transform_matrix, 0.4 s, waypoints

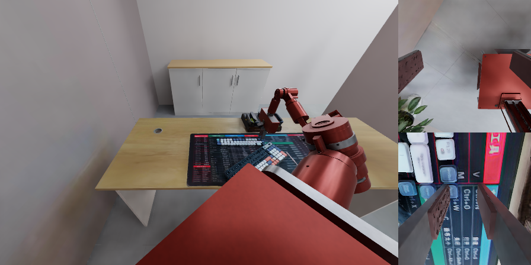R 344 -794 26, 1 0 -100, 77 -64 1, 28. L 445 412 78, -2 0 -100, 0 -100 0, 94. Base. Head -40 40. Camera 93 -36 631, 59 -49 -64, -65 -76 0
right matrix: 0.636 0.772 0.009 0.344 0.772 -0.636 -0.002 -0.794 0.004 0.008 -1.000 0.026; gripper: 0.028
left matrix: 1.000 -0.001 -0.017 0.445 -0.001 -1.000 -0.004 0.412 -0.017 0.004 -1.000 0.078; gripper: 0.094
base: 0.000 0.000 0.000
head: -0.696 0.697

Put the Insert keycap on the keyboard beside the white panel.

right matrix: 0.635 0.773 0.009 0.344 0.773 -0.635 -0.002 -0.794 0.004 0.008 -1.000 0.024
left matrix: 1.000 -0.002 -0.016 0.445 -0.002 -1.000 -0.005 0.412 -0.016 0.005 -1.000 0.078
base: 0.000 0.000 0.001
head: -0.695 0.696
